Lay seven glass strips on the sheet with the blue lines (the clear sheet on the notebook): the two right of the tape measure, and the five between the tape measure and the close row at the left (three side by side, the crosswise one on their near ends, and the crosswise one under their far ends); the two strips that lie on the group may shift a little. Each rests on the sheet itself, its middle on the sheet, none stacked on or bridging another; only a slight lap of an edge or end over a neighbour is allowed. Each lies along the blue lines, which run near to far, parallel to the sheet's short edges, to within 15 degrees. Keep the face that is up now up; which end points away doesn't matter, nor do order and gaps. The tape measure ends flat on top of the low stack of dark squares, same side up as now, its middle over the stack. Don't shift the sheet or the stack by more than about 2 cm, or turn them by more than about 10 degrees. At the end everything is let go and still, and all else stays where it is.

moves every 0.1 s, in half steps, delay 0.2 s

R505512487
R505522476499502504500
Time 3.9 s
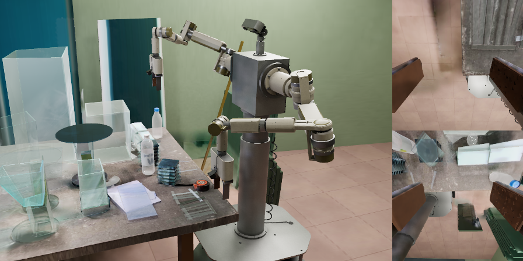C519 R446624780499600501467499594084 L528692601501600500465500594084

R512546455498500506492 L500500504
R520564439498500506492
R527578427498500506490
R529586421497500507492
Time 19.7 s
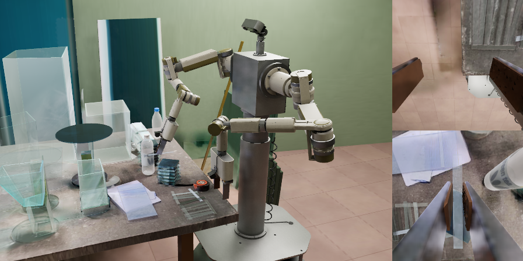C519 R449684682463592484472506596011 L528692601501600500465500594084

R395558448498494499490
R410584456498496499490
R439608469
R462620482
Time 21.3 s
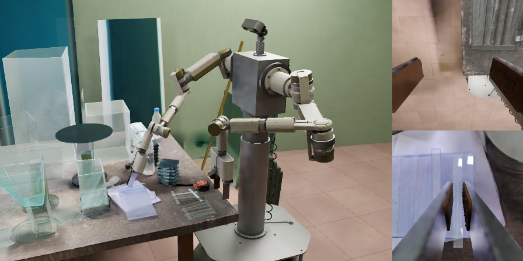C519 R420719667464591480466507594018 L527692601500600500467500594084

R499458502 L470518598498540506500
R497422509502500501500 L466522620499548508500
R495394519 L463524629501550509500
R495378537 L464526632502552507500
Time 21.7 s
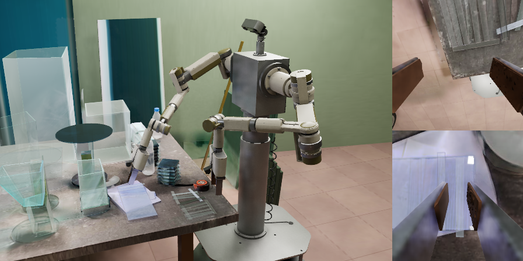C519 R422710668465591481466507594023 L521695620496600499493501600084

R497374554502500501500 L464526632501552509500
R498380570504498495508 L464526632502548507500
R498388580506496489508 L466528630502542505500
R500396592507496488512 L467528624503524503500
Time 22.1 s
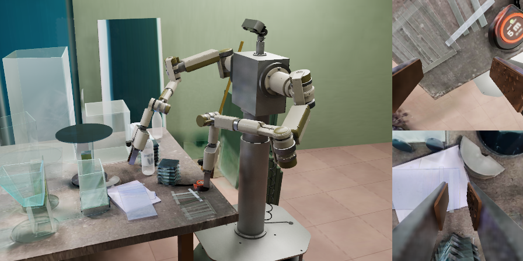C519 R423686678467593482465506594027 L513701647490600502530501595084

R502400597507496488510 L467528616502506501500
R511416607507498488512 L481530568
R522428613506498489509 L498532523
R534448620506498489511 L502518501
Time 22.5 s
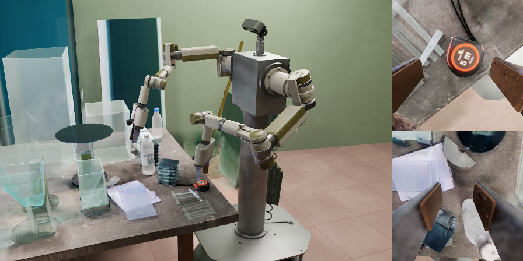C519 R425666699477596487463504593046 L507707669489599505539500592084

R544462623507500488509 L502504501
R553480622507502486512
R560492620507502486509
R565504618507502488511
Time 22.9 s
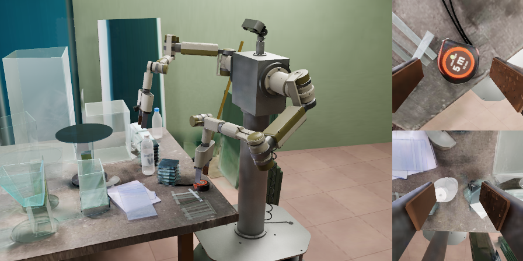C519 R434658724486599492462502592063 L508709669489599505539500592084

R567512617507502488509
R565518607507502488510
R561522595507504488507
R545518568505504491505
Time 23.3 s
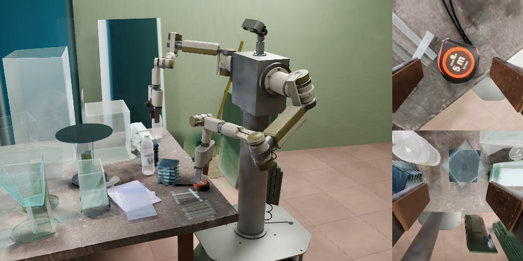C519 R448660747496600497463501593078 L508709669489599505539500592084

R529514543
R514506520
R504502508
hold
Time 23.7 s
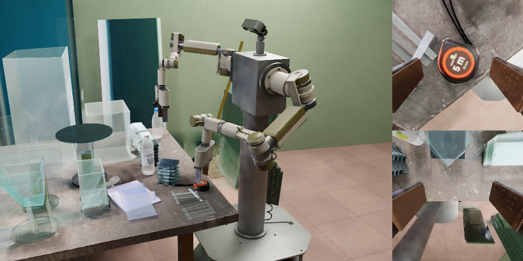C519 R456663757500600499464500593083 L508709669489599505539500592084

hold
L502520501
L506542502500496500500
L506546502
L504542501
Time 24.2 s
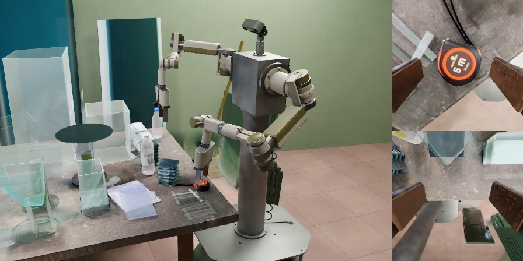C519 R455663757500600499464500593083 L508713668489599504538500592084

L503524499500500500474
L502508501500500500474
L500500500500500500489
L500500500500500500489
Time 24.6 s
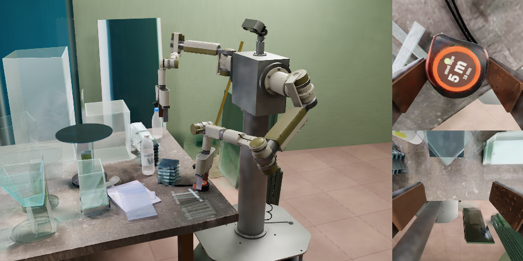C519 R455663757500600499464500593083 L508718668489599504538500593070

L500500500500500500489
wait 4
L510488495
L521476491
L509444482
L495418474
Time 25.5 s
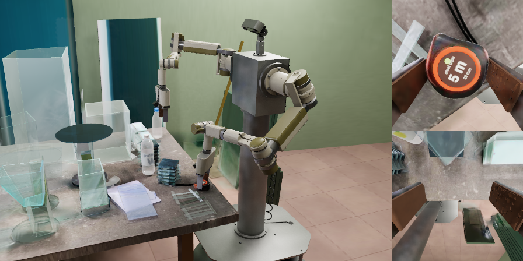C519 R455663757500600499464500593083 L510716668489599504538500593070

L462402477499490502490
L435394484500482504490
L412414514500484504490
L402438540499486504490
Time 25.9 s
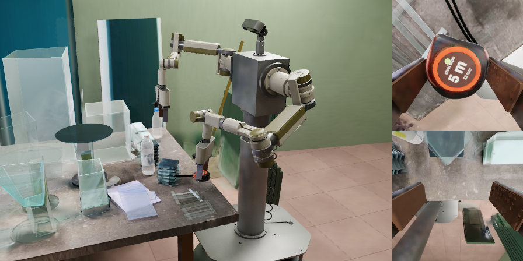C519 R455663757500600499464500593083 L504697663488599504531500595070

L400460567500494500490
L402474581501504498490
L407488583
L412498582498504499490
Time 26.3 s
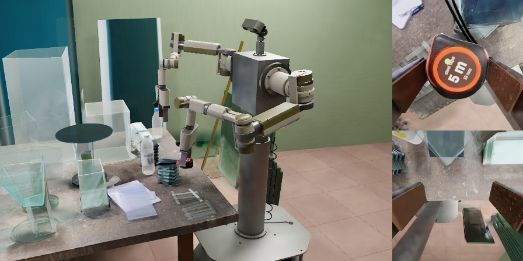C519 R455663757500600499464500593083 L483688675488599503527500596070

L436514557
L461526535
L484524515
L496518505
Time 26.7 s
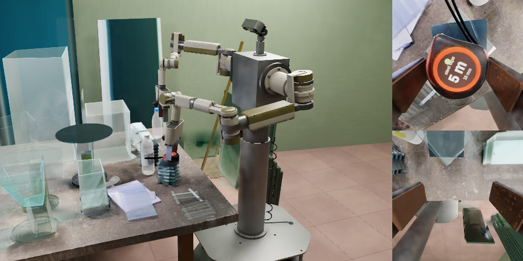C519 R455663757500600499464500593083 L469690687488599503528501596070

L499510502
hold
hold
hold
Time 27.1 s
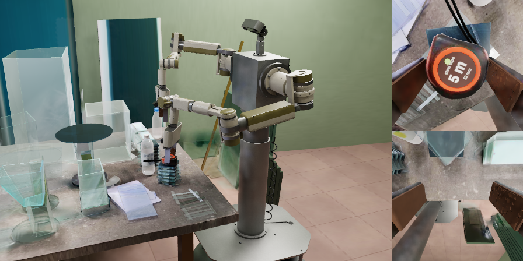C519 R455663757500600499464500593083 L468692687488599503528501596070

L500498500500500500515
L500498500500500500515
L500480500500500500507
L500460500
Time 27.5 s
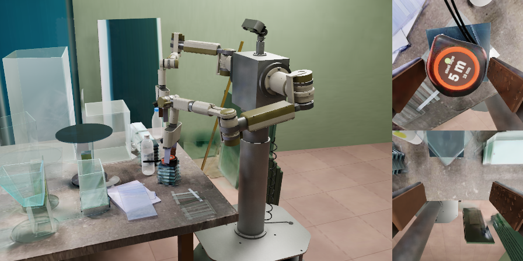C519 R455663757500600499464500593083 L468692687488599503528501596084

L509444482
L519438466
L525470445500462504491
L530506432502426507491
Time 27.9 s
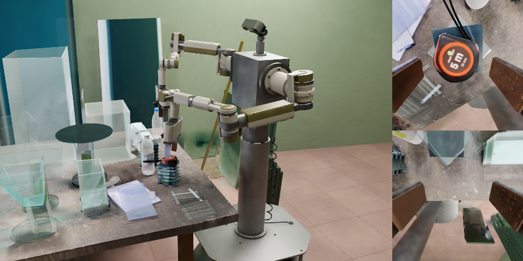C519 R455663757500600499464500593083 L470682684488599503529501596084

L535524430500418506486
L536530432499418508488
L536534437497420507485
L538538437495418507488
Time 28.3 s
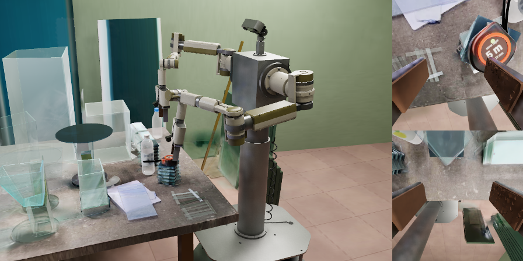C519 R455663757500600499464500593083 L477685670483598494469500595067

L537538447495424507487
L533536457496430505490
L529532468495424502491
L527528478493420502493
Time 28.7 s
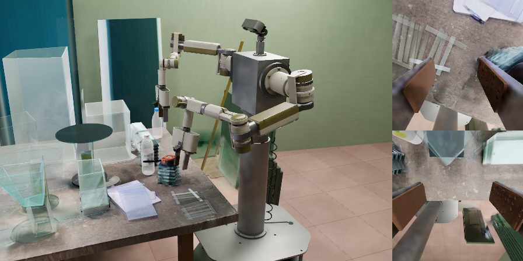C519 R455663757500600499464500593083 L485693659485597481421500562049

L524528488492420504492
L524530494493420502494
L523532502492418499492
L520532510492418499493
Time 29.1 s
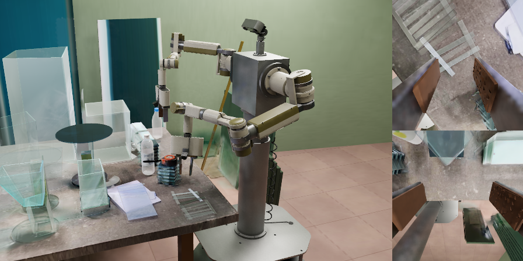C519 R455663757500600499464500593083 L490699654498596471400499504040

L520538510494434498494
L519542505497448497500
L512542502498472499500
L504538501498494499500
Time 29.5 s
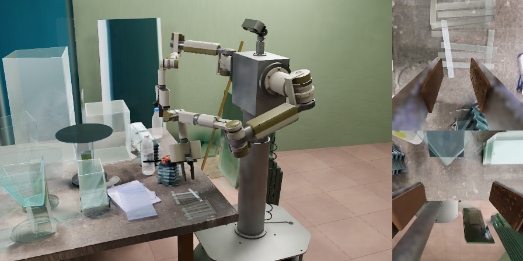C519 R455663757500600499464500593083 L494707655515594470411500454032

L502522501
L500506500
hold
hold
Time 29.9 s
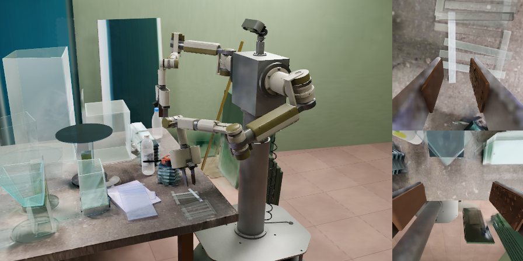C519 R455663757500600499464500593083 L495712655517594470413500451032

hold
L503514510
L504528517
L504538517
L503540514
L504530508
